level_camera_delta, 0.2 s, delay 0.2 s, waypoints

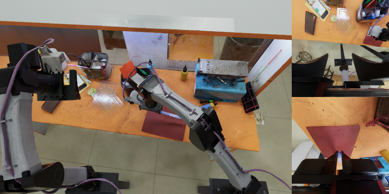R -5 797 329, -3 100 4, 28 -3 96, 13. L -338 546 298, 4 89 46, 100 -2 -4, 87. Camera 854, -8 89 46, 100 8 0

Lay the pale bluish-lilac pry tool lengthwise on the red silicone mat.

R501520498496500500487 L500500500
